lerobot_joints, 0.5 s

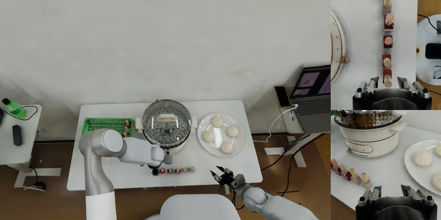R joints -7 -1 -77 121 65 3 10, 365 -268 131, 64 38 -67, 51 -86 0, 44. L joints 136 83 -60 -97 -87 30 10, 385 68 60, 0 0 -100, -100 1 0, 46. Camera 76 37 1348, 49 -3 -87, -3 -100 1
{"right_j1.pos": -6.7, "right_j2.pos": -1.1, "right_j3.pos": -77.4, "right_j4.pos": 120.6, "right_j5.pos": 65.1, "right_j6.pos": 2.7, "right_j7.pos": 9.6, "right_grip.pos": 49, "left_j1.pos": 135.9, "left_j2.pos": 83.5, "left_j3.pos": -59.8, "left_j4.pos": -97.0, "left_j5.pos": -86.8, "left_j6.pos": 29.6, "left_j7.pos": 9.9, "left_grip.pos": 51}

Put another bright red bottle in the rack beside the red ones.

{"right_j1.pos": -6.7, "right_j2.pos": -1.1, "right_j3.pos": -77.4, "right_j4.pos": 120.6, "right_j5.pos": 65.1, "right_j6.pos": 2.7, "right_j7.pos": 9.6, "right_grip.pos": 49, "left_j1.pos": 139.2, "left_j2.pos": 83.3, "left_j3.pos": -60.0, "left_j4.pos": -94.8, "left_j5.pos": -85.6, "left_j6.pos": 29.6, "left_j7.pos": 9.1, "left_grip.pos": 51}
